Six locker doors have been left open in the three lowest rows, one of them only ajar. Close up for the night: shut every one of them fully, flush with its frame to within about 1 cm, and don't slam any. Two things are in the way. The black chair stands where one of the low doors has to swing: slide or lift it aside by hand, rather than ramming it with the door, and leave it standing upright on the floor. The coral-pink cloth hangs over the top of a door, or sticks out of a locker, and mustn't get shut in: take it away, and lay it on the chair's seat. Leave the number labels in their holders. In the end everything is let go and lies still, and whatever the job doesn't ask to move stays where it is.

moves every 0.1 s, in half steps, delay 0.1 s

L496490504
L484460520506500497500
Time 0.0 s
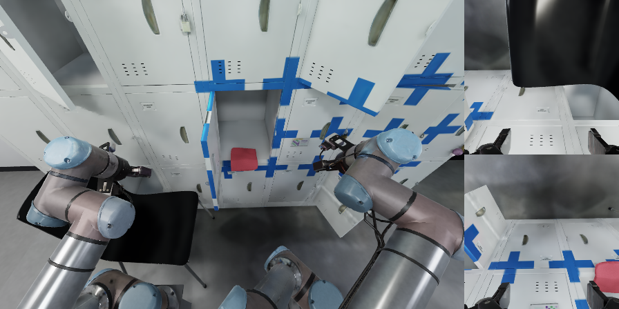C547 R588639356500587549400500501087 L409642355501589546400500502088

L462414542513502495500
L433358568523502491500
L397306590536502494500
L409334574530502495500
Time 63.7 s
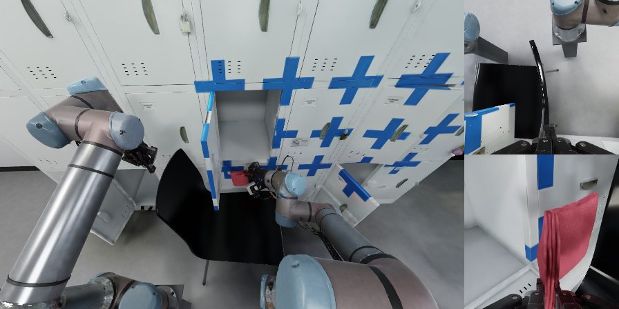C547 R514686387447559561500572430012 L428630351524596490403525504000

hold
hold
hold
hold
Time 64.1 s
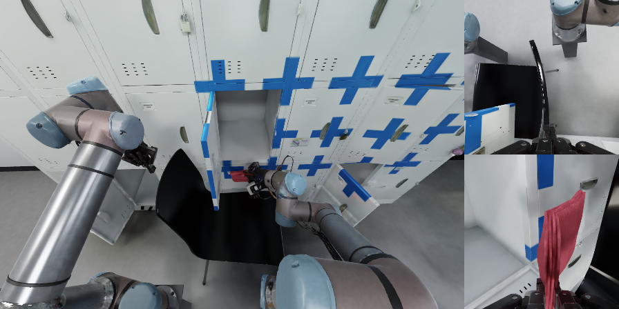C547 R514686387447559561500572430012 L428630351524596490403525504000

hold
hold
hold
hold
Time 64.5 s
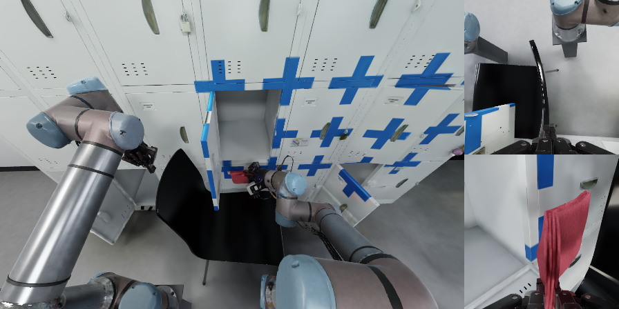C547 R514686387447559561500572430012 L428630351524596490403525504000

hold
hold
hold
hold
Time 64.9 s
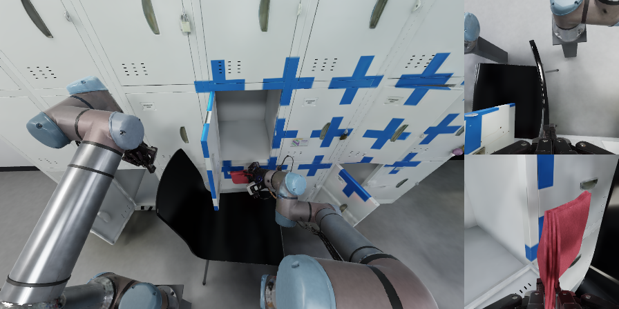C547 R514686387447559561500572430012 L428630351524596490403525504000

hold
R500530502494504501490
R500594504484514502490
R498656500474526501490
R495672494472528501490
R495638492476524501490
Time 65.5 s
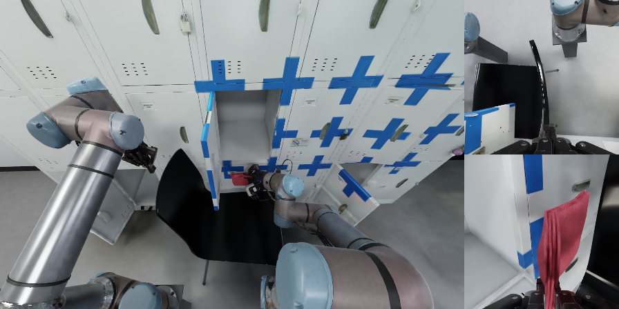C547 R514698388450563560495567426012 L428630351524596490403525504000

R497592492484516500490
R497552494492508499490
R500528496496504500490
R500514496
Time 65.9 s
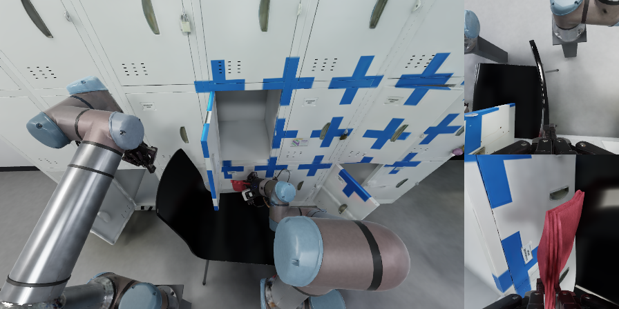C547 R514708388454566559490562422012 L428630351524596490403525504000

R500510496
R500504498
R500502498
hold
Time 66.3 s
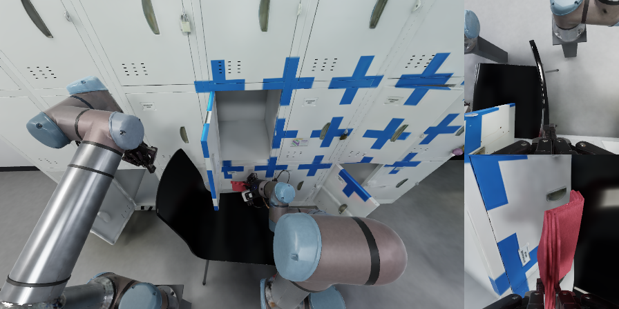C547 R514709387454567559489562422012 L428630351524596490403525504000

R484518484496500500490
R451564441484504504490
R414618379471506507490
R390660319461510508490
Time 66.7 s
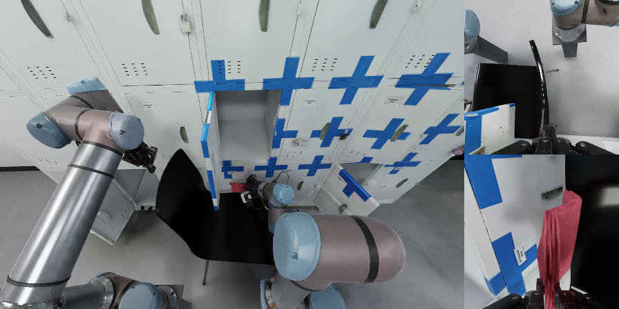C547 R511714383454568557488559420012 L428630351524596490403525504000

R409634343466510506490
R417630326466510504490
R441612347468510501486
R460578388478506500483
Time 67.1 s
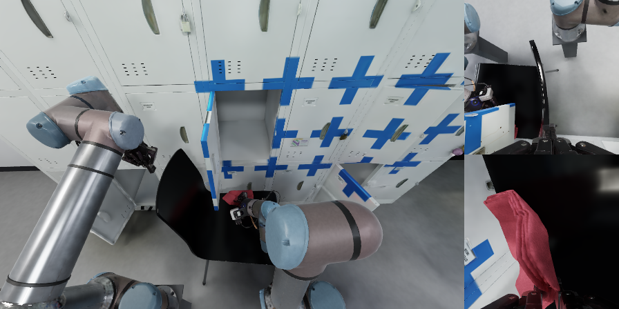C547 R500729365454574549484548414016 L428630351524596490403525504000

R478548428486504500483
R488522463494502501488
R494510483498502500488
R497506492498500500488
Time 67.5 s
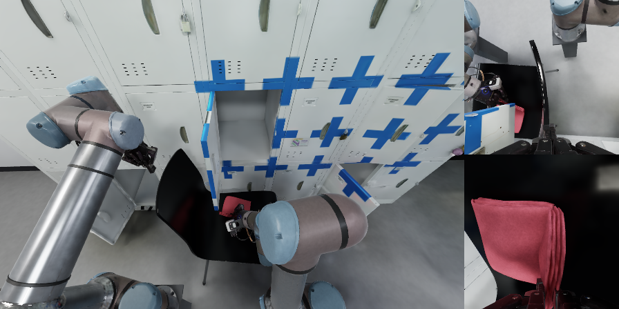C547 R496736354455577545482541411012 L428630351524596490403525504000

R500504496
hold
hold
hold
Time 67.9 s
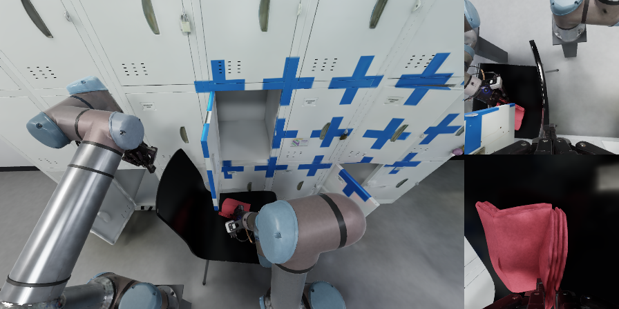C547 R496737354455577544482541410012 L428630351524596490403525504000

R500500500500500500536
R500498502500500500537
R500498502500500500537
R500498502500500500537
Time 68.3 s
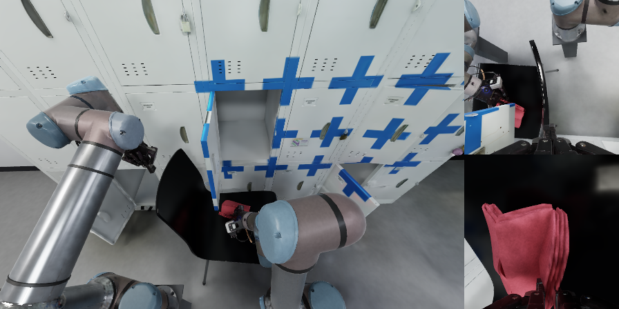C547 R496737354455578544482540410015 L428630351524596490403525504000

R500498502500500500528
R500496502502500500513
R500498502
R500498502
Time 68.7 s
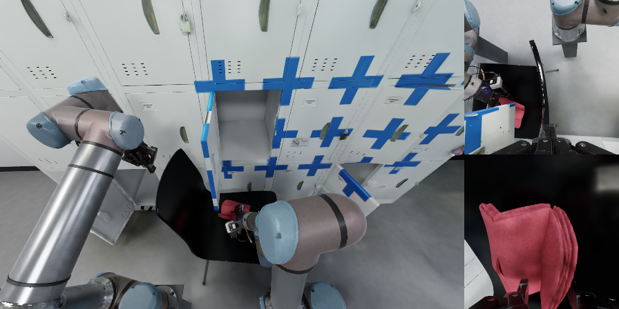C547 R496737354455578544482540410048 L428630351524596490403525504000

hold
hold
hold
hold
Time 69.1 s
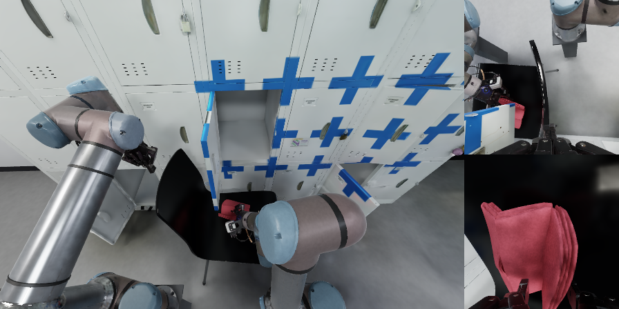C547 R496736354455577545482541411048 L428630351524596490403525504000

hold
R523468489501506492500
R544432481504512485500
R574402478506514481500
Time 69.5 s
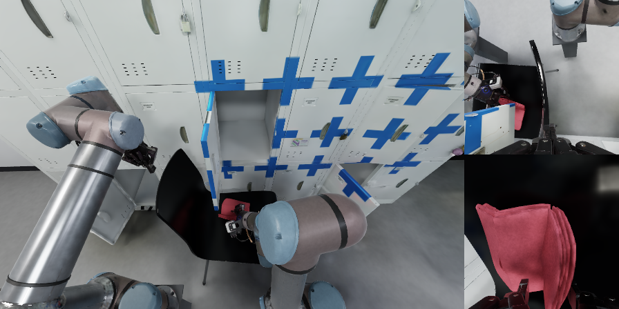C547 R497736354456578545482541411048 L428630351524596490403525504000

R596384477506516479500
R612380480506514481500
R623382483506514481500
R625386484504512483500
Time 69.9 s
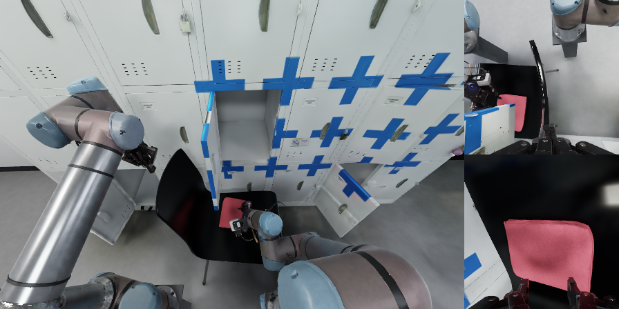C547 R507722352465580550480545413048 L428630351524596490403525504000

R625390486504510485500
R627390488505510487460
R630388492505508489460
R632388494505508489460
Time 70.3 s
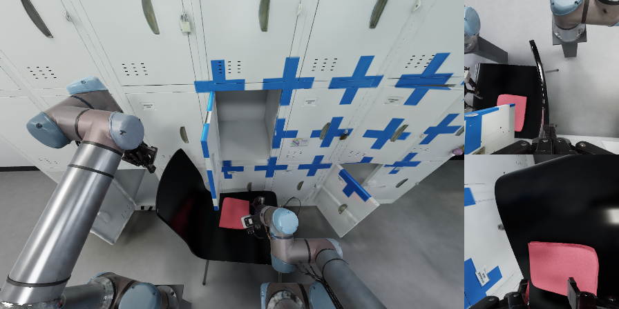C547 R523709350473581553479548415048 L428630351524596490403525504000

R634388493503508490490
R636386493503508490464
R638386495503508490480
R640384495503508492492
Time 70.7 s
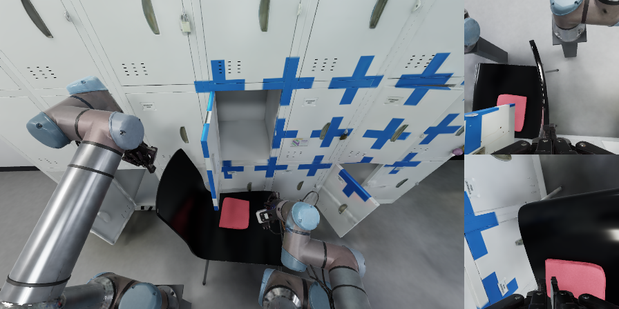C547 R539696350479581554478550416008 L428630351524596490403525504000

R642384495505508491492
R644384496505506491500
R644384496505506491500
R645384498503506492500
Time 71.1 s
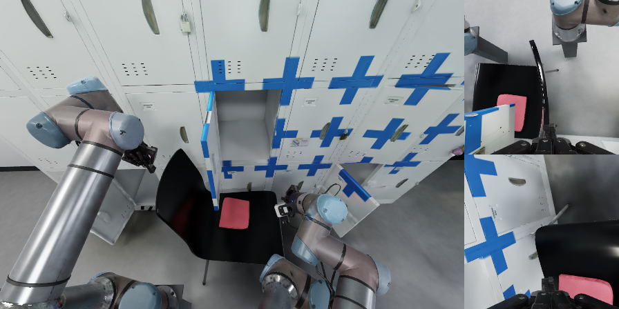C547 R559681350484581556478553418000 L428630351524596490403525504000

R643386499503506492500
R606412499503504494500
R572440498
R540466500
